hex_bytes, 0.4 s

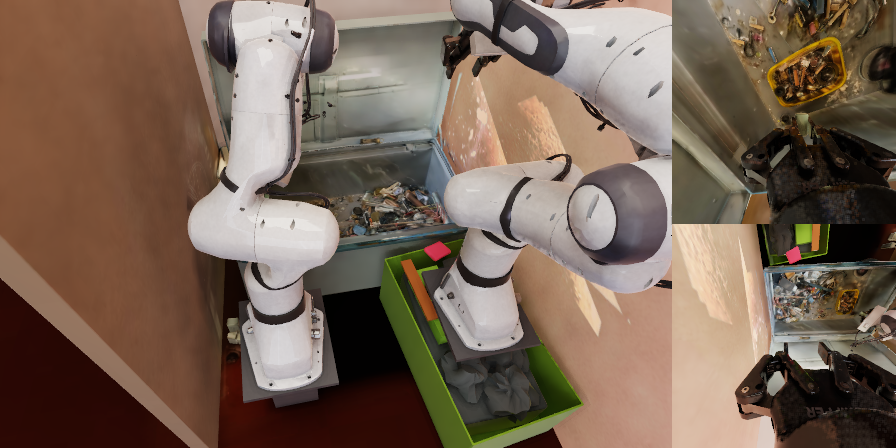R 275 478 846, -6 95 30, -99 -2 -16, 56. L -237 945 929, -7 99 13, -21 11 -97, 22. Camera 1138, 0 76 65, 100 1 0

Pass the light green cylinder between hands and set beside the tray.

8167B07E08137C67A95C6706844A906D666768AFFF
